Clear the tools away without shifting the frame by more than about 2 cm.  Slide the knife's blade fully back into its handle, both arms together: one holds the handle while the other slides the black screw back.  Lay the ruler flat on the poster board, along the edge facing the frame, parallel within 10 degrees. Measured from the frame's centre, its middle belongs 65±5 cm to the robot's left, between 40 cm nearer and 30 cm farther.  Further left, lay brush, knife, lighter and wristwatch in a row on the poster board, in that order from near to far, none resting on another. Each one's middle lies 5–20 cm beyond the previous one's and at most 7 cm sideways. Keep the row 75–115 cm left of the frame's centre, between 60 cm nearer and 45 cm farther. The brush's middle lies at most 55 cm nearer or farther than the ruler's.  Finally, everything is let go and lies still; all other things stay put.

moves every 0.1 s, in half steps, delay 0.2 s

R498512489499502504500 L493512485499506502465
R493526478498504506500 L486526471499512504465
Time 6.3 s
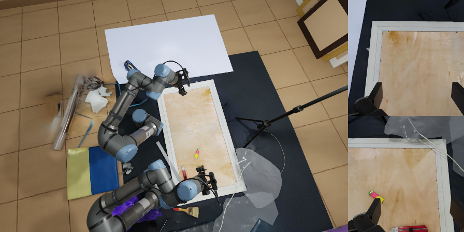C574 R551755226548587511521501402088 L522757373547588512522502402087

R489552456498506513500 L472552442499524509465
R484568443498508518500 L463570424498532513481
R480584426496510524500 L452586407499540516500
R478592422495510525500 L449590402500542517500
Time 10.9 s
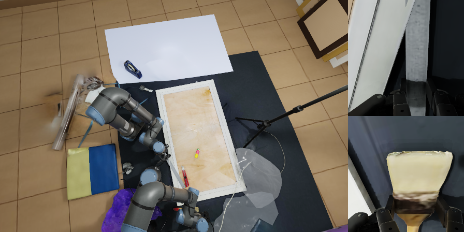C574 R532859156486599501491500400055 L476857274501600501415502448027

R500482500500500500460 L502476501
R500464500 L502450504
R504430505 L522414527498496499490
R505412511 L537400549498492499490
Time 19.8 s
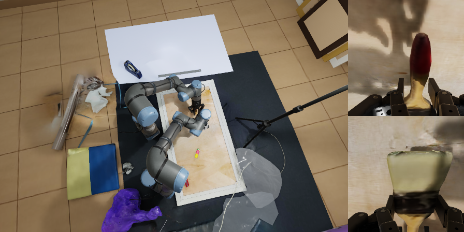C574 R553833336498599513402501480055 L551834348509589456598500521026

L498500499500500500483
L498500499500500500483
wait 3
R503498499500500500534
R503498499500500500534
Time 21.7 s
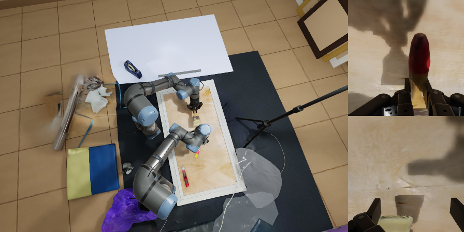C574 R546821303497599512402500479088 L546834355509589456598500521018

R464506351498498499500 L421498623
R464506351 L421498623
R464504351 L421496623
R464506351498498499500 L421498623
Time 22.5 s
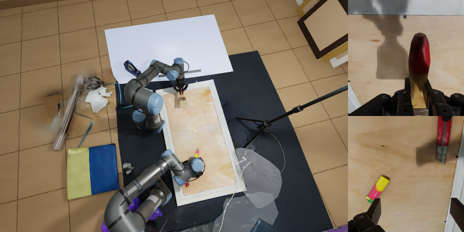C574 R533824248498600510403501477088 L518833399509589456598500521018

R471554380 L421498623
R475570403500498500500 L421500623500502500490
R486570447 L421500623
R491558474 L421500623
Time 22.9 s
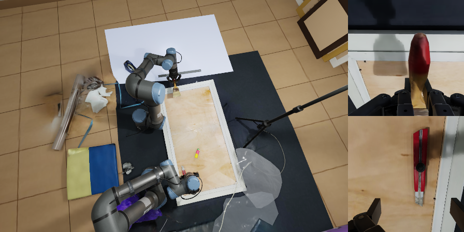C574 R527831224498600508403500477088 L503833421509589456598500521018

R498530496 L421498623
R498514499 L421498623
L421500623
L419502622
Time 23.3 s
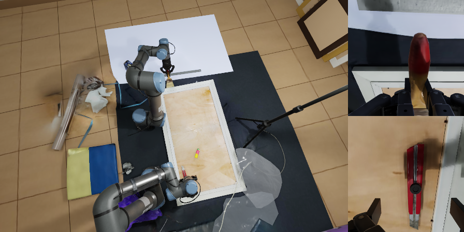C574 R525840219498600508403500476088 L489832444509589456598500520018

L419504622
L421506623
L421514623
L422520621
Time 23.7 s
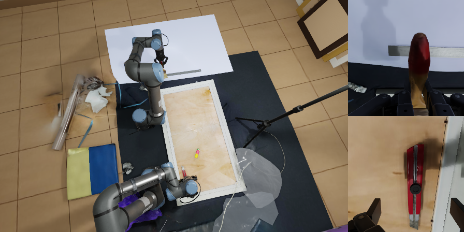C574 R525840219498600508403500476088 L474833466509589456598500520018

L422538617
L425550613
L441574590
L454586570
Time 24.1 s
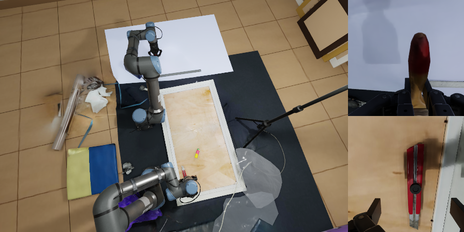C574 R525840219498600509403500476088 L460837488509589456598500520018

L475584536
L486568520
L498546503
L499534502
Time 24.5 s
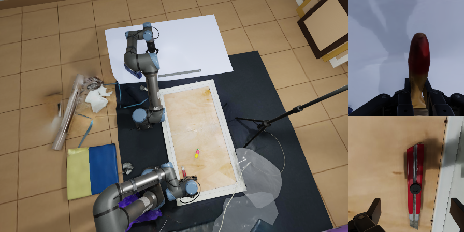C574 R525840219498600509403500476088 L452851500509589456598500520018

L500516500500502500522
L498506499500502500522
L498502499500502500522
L500500500500500500513
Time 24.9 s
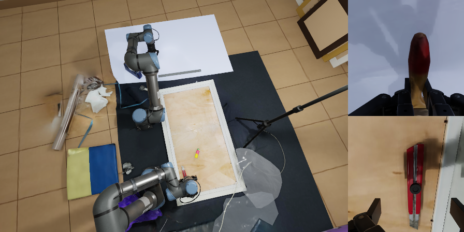C574 R525840219498600509403500476088 L452856500509589456598500520022

hold
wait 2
L503474495
L506450487
L518414459500500500511
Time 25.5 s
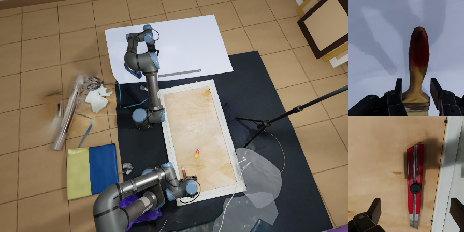C574 R525840219498600509403500476088 L452856500509589456598500519039

L530400435498500499511
L545404402498500499511
L554420389496500499500
L563446373
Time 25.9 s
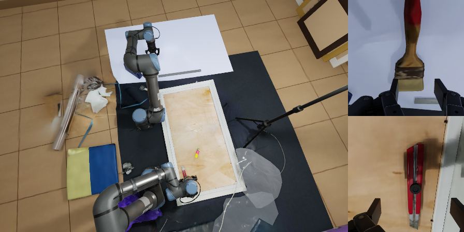C574 R525840219498600509403500476088 L455841492509589455598500519050

L565458370496498499500
L568476365
L569482368
L570492366498500499500
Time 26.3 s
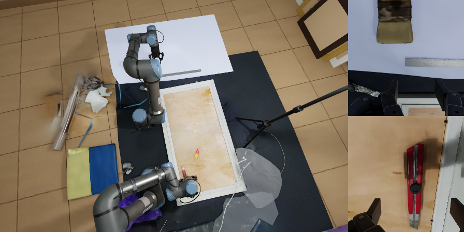C574 R525840219498600509403500476088 L466831469509588453598500520050

L568496365
L569500363496500499500
L570500366
L570500366496498499500
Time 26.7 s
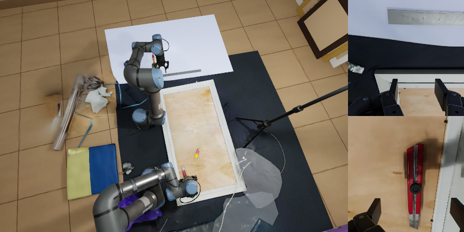C574 R525840219498600509403500476088 L479829444510587452598500520050

L568500365
L568500365
L568500365498500499500
L568500365
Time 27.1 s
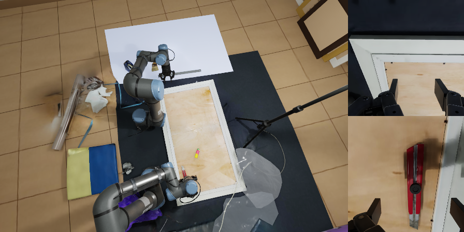C574 R525840219498600509403500476088 L492829419510586450598500521050

L567500364496500499500
L563500362
L561500362496498499500
L556500359
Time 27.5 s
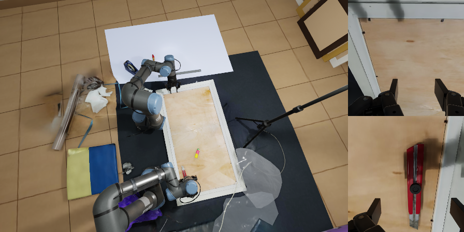C574 R525840219498600509403500476088 L504829394511585449598500521050

L552500356
L546500355498500499500
L542500354496500499500
L536500352
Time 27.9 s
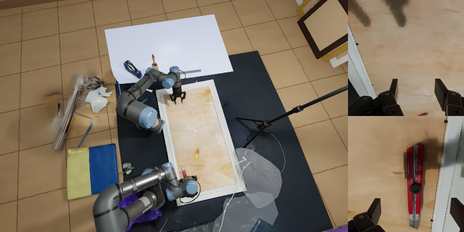C574 R525840219498600509403500476088 L514829368511584448598500522050

L532500350496500499500
L525500350
L521500349497498498500
L512500348
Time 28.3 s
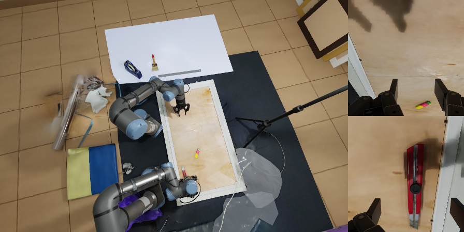C574 R525840219498600509403500476088 L521829341512583446598500522050

L508500348496498499500
L500500347
L496500347496500499500
L490500348
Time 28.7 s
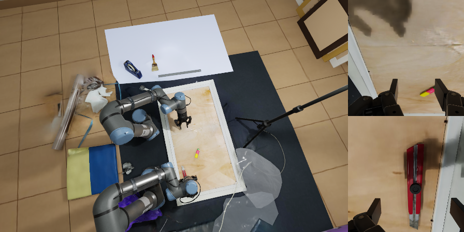C574 R525840219498600509403500476088 L523829313513582444597500523050

L488502348496500499500
L485504349
L485506349496498499500
L488510348
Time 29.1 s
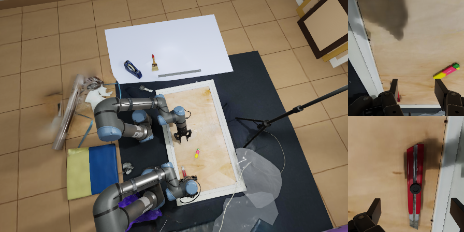C574 R525840219498600509403500476088 L522829286514581443597500523050

L490516348497498501500
L496528354497500501500
L500534362
L505542380
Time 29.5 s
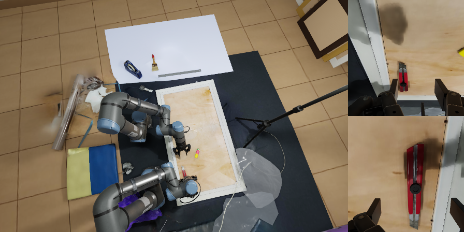C574 R525840219498600509403500476088 L520831258515580441597500524050

L508546394
L509542426
L508538450
L506520477
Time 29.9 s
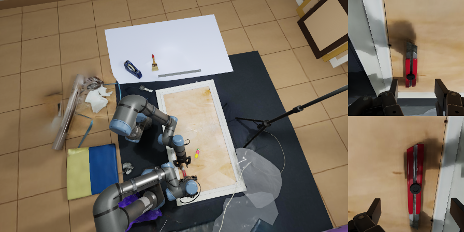C574 R525840219498600509403500476088 L521838236515579441597500524050

L502510489
hold
hold
hold
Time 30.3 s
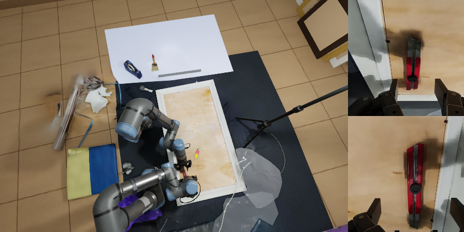C574 R525840219498600509403500476088 L522842232515579441597500524050

R496518502500500500460 L500512490
R491538506500500500460 L502526479
R489550505500500500460 L501536481
R493546503500500500470 L502538489
R498534499500500500485 L499534497
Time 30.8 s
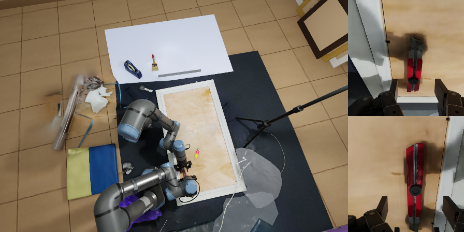C574 R525844219498600509403501476065 L522845229515579441597500524050

R498526499499500502495 L498530499
R498514499 L497520501
R497508501 L499516502
L499510502
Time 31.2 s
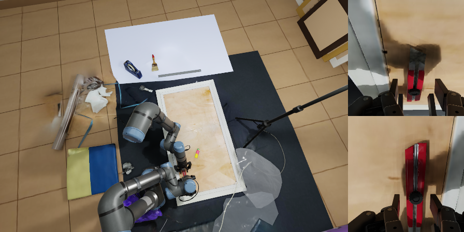C574 R525849220498600509403501476042 L522850229515579441597500524050

L499506502
hold
hold
hold
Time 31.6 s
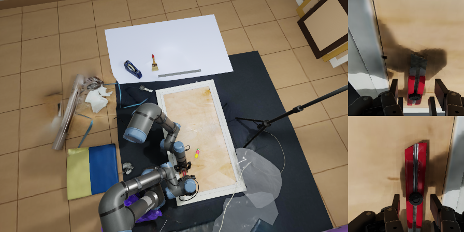C574 R524850220498600508403500476042 L522852229515579441597500524050

hold
R501500498500500500470 L500500500497500501460
R501500498500500500470 L500500500497500501460
R500500500500500500471 L500500500500500500460
R500498500500500500486 L500500500500500500466
R500498500500500500493 L498500499500500500477
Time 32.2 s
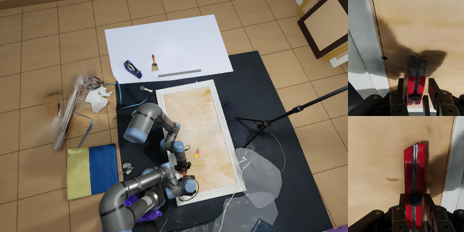C574 R524850219498600508403500476019 L522852229515579440597500524023

R500498500500500500493 L498500499499500502477
R502498501501500498493 L500500500500500500477
hold
hold
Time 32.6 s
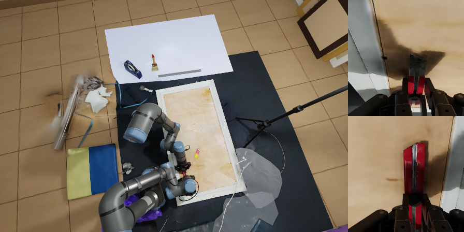C574 R524850219498600508403500476019 L522852229515579440597500524023

hold
R502500489
R505500479
R508502471
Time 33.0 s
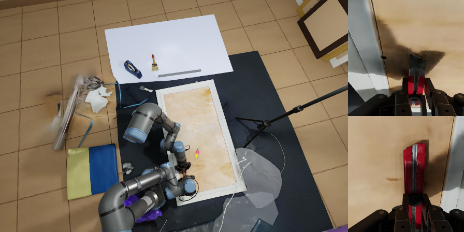C574 R524850219498600509403500476019 L522852229515579440597500524023

R506502473
R507502476
R506500477
R504500483
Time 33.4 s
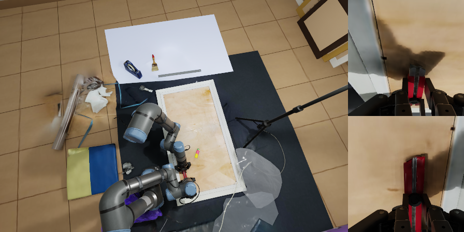C574 R525850215498600509403501476019 L522852229515579440597500524023

R503500488
R502500494
hold
hold
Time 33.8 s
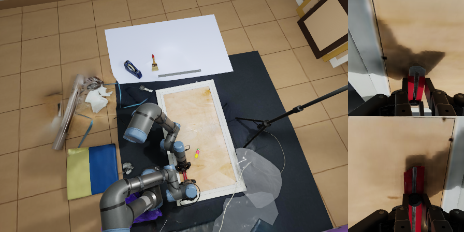C574 R526850212498600509403500476019 L522852229515579440597500524024

hold
R501500498498500499531
R501498498497500501531
R501498498499500502531
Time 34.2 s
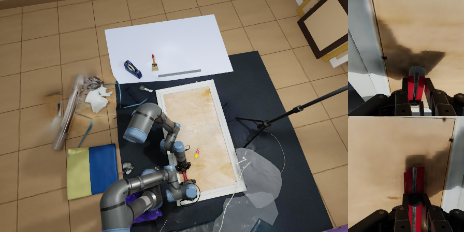C574 R526850212498600509403500476019 L522852229515579440597500524024

R498498499499500502521
R501474491500500500509
R504450483
R516418452 L501474503
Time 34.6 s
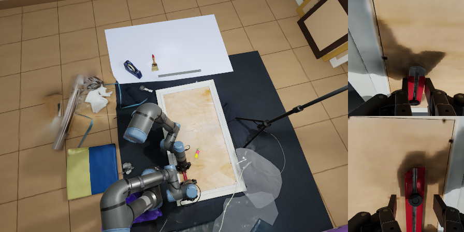C574 R526849212498600508403500476050 L522852229515579440597500524024

R523408428 L500448507
R534412397 L502416543500514500490
R539428383 L504408575500530500490
R541440373 L508418615498548499490
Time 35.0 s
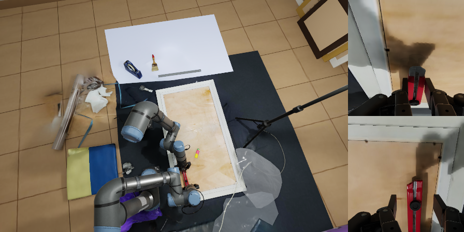C574 R530833200498600508403500476050 L521845231513579440598501522024

R542440371 L507438631499556497490
R541440373 L509460647499556497490
R541442373 L507470648499550497490
R538448385 L508484651498544499490
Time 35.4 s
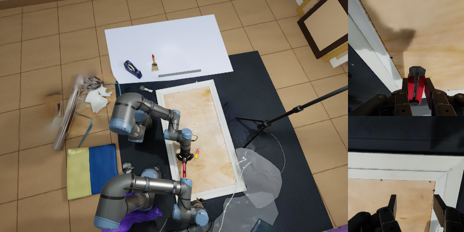C574 R537823180498600508403500476050 L522834251495579439600501493024

R534454397 L507490653500542500490
R522468433 L506496654500544500490
R513480456 L506498654500548500490
R503494485 L504500653498552499490
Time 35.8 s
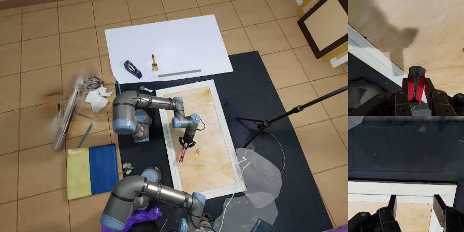C574 R544814159498600508403500476050 L523831278478579442594500465024

R502498494 L501500654501552498490
L496500655501552498490
L494500654500552500490
L491498654500554500490
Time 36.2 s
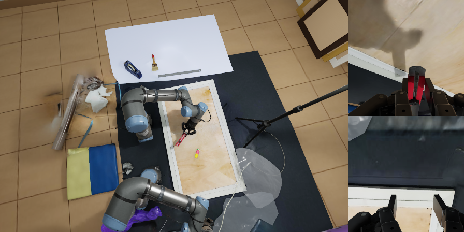C574 R545812156498600508403500476050 L523831306461579452577500437024

L489500655500552500490
L483498656500552500490
L481500655500552500490
L478500652500554500490
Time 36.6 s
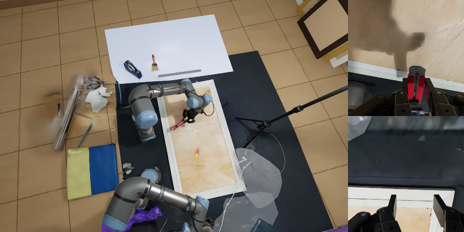C574 R545812156498600508403500476050 L522831335447579468552500415024

L475500653501552498490
L471500655500552500490
L470498654500552500490
L465500650500552500490
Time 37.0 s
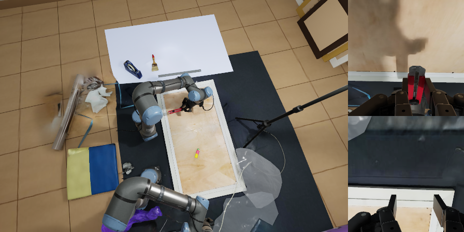C574 R545812156498600508403500476050 L517831363440579487521500402024

L462500651501552498490
L459498649501550498490
L456498649500550500490
L453498647500550500490
